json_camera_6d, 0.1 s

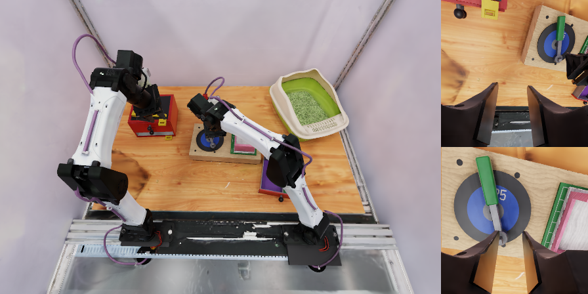R -20 -54 877, 0 -2 100, 99 -14 -1, 28. L -224 -107 741, 13 8 99, 96 -25 -11, 39. Camera 854, -2 -50 -86
{"right": {"position": [-0.020, -0.054, 0.877], "rotation": [-0.141, -0.990, -0.019, 0.990, -0.141, -0.008], "gripper": 0.028}, "left": {"position": [-0.224, -0.107, 0.741], "rotation": [-0.242, -0.964, 0.111, 0.962, -0.254, -0.105], "gripper": 0.039}}

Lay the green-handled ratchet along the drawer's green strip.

{"right": {"position": [-0.050, -0.067, 0.872], "rotation": [-0.233, -0.970, -0.074, 0.965, -0.240, 0.102], "gripper": 0.028}, "left": {"position": [-0.224, -0.107, 0.741], "rotation": [-0.241, -0.964, 0.109, 0.962, -0.252, -0.106], "gripper": 0.040}}
